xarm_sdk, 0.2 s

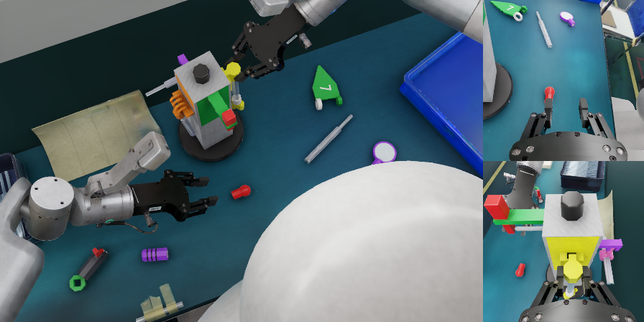R 442 -53 221, -13 84 -53, 99 16 0, 22. L 293 70 127, -11 -86 -49, -95 -5 31, 34. Camera 86 84 1034, 25 -10 -96, -37 -93 0
right.set_servo_cartesian([442.0, -53.4, 220.9, -179.6, -58.2, 98.6])
right.set_gripper_position(270)
left.set_servo_cartesian([292.8, 70.0, 126.9, 148.2, -54.4, -60.0])
left.set_gripper_position(414)

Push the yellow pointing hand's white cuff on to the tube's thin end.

right.set_servo_cartesian([442.0, -54.7, 221.7, -179.7, -58.1, 98.6])
right.set_gripper_position(402)
left.set_servo_cartesian([298.0, 107.1, 128.6, 151.4, -49.9, -56.6])
left.set_gripper_position(553)
